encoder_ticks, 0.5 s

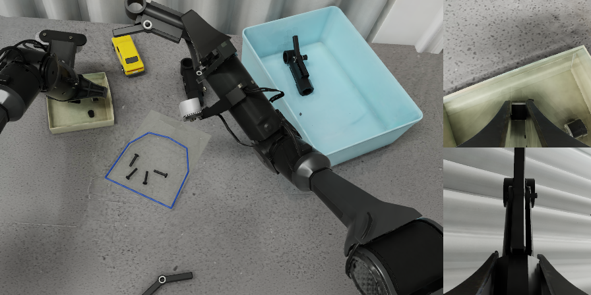R joints 22 109 -71 -21 -61 -85, 461 -17 270, 67 62 42, -48 -7 87, 30. L joints -11 122 -102 0 44 -1, 530 206 15, 47 -6 -88, -13 -99 -1, 10. Camera 0 -3 714, 50 -10 -86, -2 -99 11
2299,3284,1238,1812,1356,1079,30,1923,3437,892,2045,2546,2038,10

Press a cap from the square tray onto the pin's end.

2299,3284,1238,1812,1356,1079,0,1937,3410,813,2017,2645,2002,0
